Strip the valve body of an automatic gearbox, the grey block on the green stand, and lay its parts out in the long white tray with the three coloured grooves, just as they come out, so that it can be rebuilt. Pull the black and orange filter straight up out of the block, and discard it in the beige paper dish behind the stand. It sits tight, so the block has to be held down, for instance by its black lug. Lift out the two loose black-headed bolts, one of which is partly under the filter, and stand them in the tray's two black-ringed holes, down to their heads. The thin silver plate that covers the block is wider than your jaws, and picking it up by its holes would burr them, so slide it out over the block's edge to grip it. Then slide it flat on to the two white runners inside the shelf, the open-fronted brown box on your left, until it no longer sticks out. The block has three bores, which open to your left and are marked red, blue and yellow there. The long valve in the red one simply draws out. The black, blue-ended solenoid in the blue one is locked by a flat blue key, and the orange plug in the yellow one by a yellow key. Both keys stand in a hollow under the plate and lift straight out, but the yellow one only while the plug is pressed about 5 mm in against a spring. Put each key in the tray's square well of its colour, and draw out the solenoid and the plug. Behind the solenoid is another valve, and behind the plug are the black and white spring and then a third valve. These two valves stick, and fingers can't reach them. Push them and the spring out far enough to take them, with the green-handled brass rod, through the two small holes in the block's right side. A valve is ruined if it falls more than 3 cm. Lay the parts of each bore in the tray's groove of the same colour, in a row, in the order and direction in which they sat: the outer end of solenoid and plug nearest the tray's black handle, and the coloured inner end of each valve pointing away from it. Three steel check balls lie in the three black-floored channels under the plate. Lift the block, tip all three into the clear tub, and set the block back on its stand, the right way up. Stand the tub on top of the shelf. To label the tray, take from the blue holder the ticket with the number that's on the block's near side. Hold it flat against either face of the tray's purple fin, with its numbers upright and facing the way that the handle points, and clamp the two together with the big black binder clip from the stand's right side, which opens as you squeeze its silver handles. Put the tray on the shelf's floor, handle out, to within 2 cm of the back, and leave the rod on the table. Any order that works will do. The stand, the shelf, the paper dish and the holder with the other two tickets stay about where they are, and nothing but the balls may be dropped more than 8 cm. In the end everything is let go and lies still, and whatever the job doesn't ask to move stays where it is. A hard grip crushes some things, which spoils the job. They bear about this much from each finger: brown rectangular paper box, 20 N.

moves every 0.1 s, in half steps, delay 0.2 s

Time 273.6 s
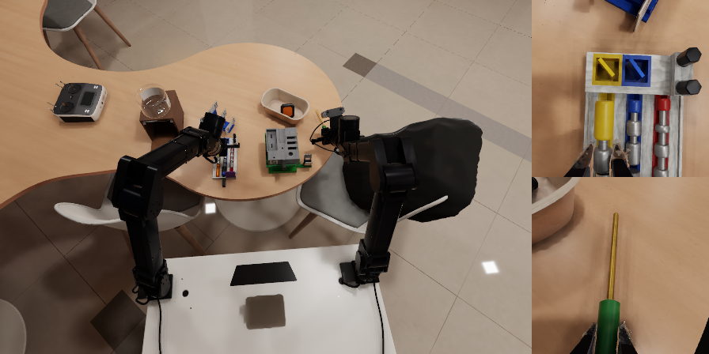C562 R551726421479560577597501525014 L452721397501588547600499501012

R501496506
R502496504
hold
hold
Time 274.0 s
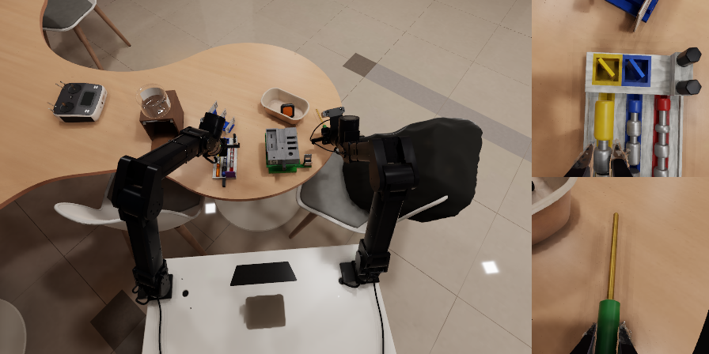C562 R552725422480559578597501524014 L452721397501588547600499501012

L498512500
L498522500
L500526500
L498524500
L498518500
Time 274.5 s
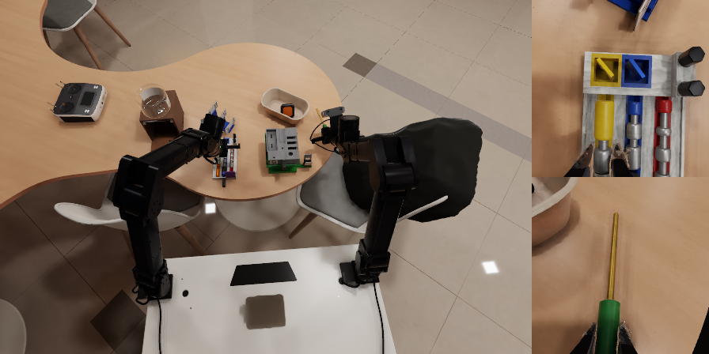C562 R552725422480559578597501524014 L452724398501588547600499501012

L498518498
L498516498
L498516498
L498518500
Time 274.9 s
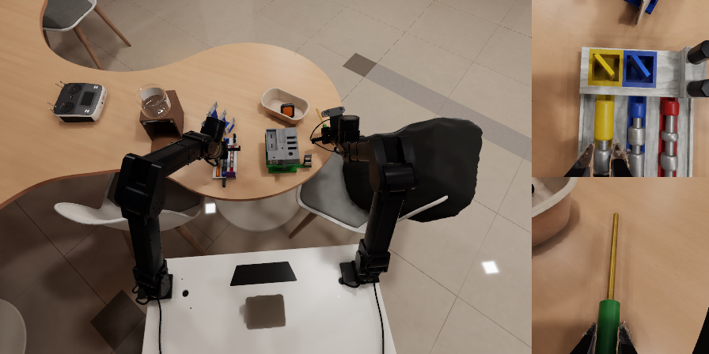C562 R552725422480559578597501524014 L452727398501588547600498501012

L498514498
L498508498
hold
hold
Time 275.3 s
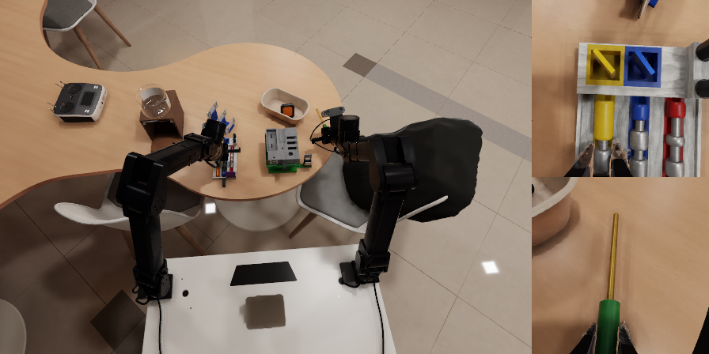C562 R552725422480559578597501524014 L452729398501588547600498501012

hold
L500502498500500502514
L500502498500500502507
hold
hold
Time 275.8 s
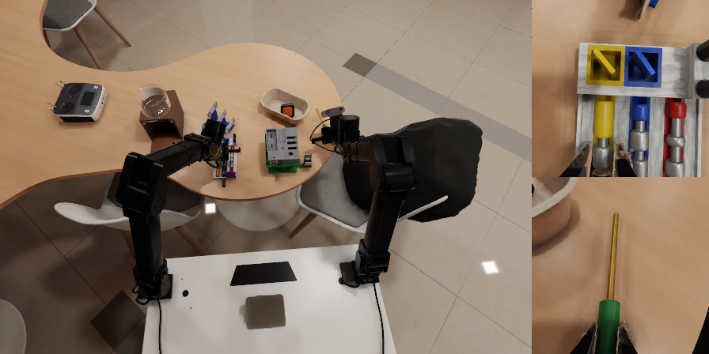C562 R552725422480559578597501524014 L452729398500588547600499501021

hold
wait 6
R500510500
R500518500
R500516500
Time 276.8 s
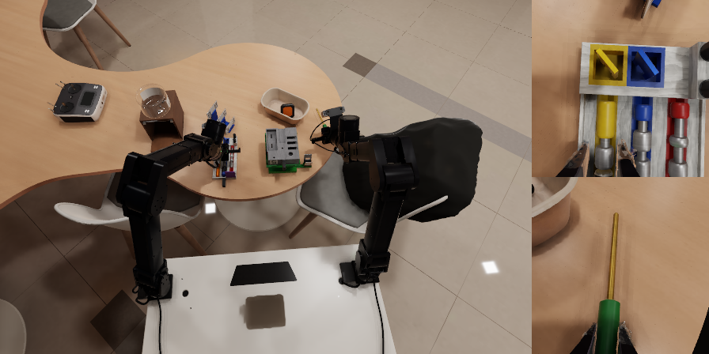C562 R552725422480559578597500524014 L452729398500588547600499501019

R500514500
R498514498
R500516498
R500514498
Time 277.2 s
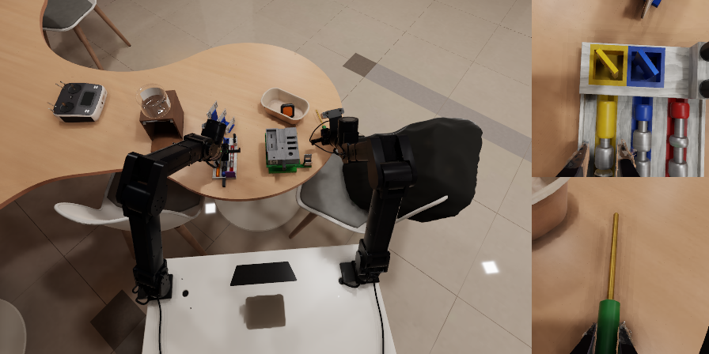C562 R552729423480559578597500524014 L452729398500588547600499501019

R500514498
R500510498
R500506498
R500506496
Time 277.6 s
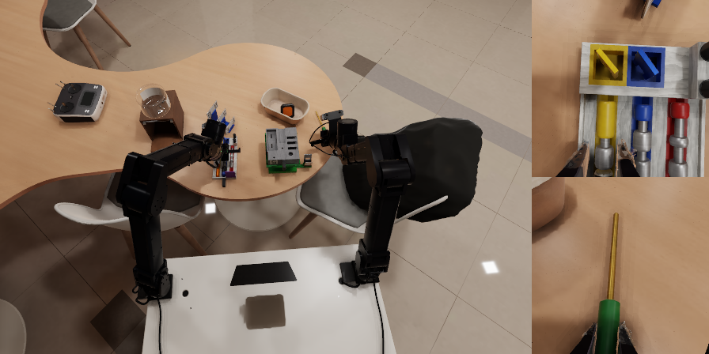C562 R552730423480558579597500524014 L452729398500588547600499501019

R500506496
R498506496498500500514
R498506496498500500511
R500504496498500500509
hold
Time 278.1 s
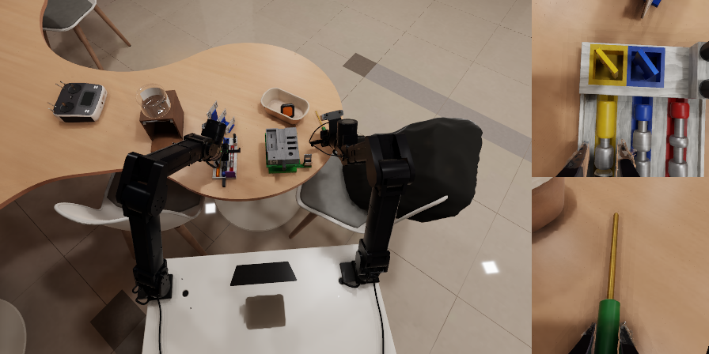C562 R552730423480558579597500524023 L452729398500588547600499501019

hold
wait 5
R500480496 L499484494
R501462492 L499466486
R499446494502492502500 L498450498508506497500
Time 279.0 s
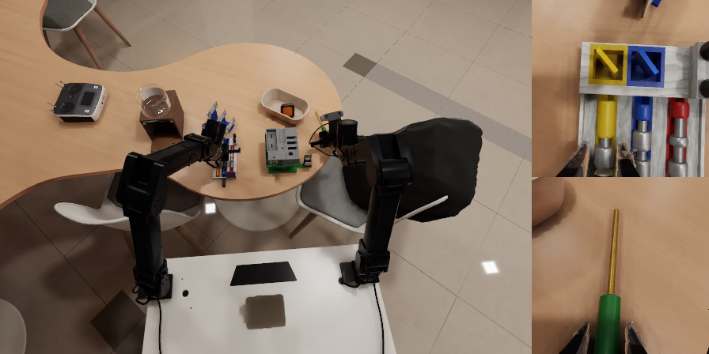C562 R552731422480560578597501524024 L451729397500589547600500501019

R495444494502484502500 L497442516518512496500
R484454495502468502500 L495446534529520492500
R482460498504460502500 L494446548535524491500
R478466500504454502500 L495448556539526489500
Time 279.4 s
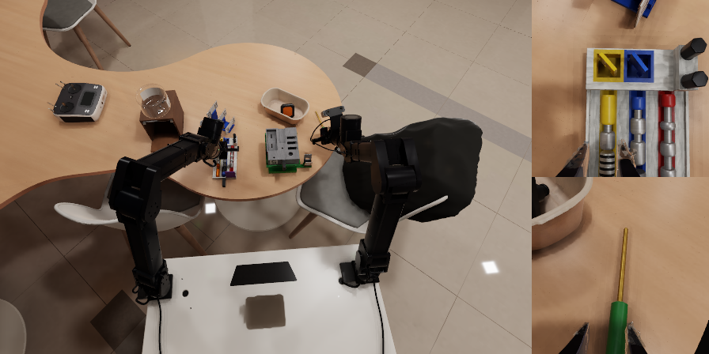C562 R550721421473558577594502533024 L451721398504585553600498495019

R474464498504452502500 L499450558539528491500
R474466494504452504500 L499458558541528491500
R475474488502452504500 L499462556541528491500
R476484478500452504506 L499474556541528491500
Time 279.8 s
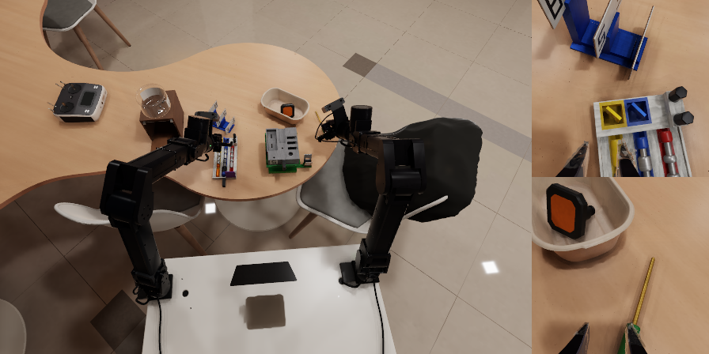C562 R547714421451555568582502557024 L449715407517571568598496480019

R476486472502452504506 L499482554539528491500
R477490462502452504506 L500488548537526491495
R480492454502452504500 L500484542535524493495
R481498444502452504505 L503484532527520494500
